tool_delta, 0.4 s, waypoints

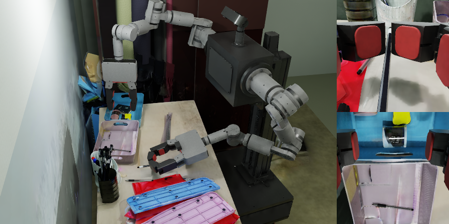R -256 1135 1709, 0 100 0, 100 0 -4, 106. L -103 1191 1304, -94 25 -25, -25 6 97, 1. Camera 1261, 0 56 83, 100 0 0

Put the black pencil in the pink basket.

R500500500500500500499 L543498499500506499499
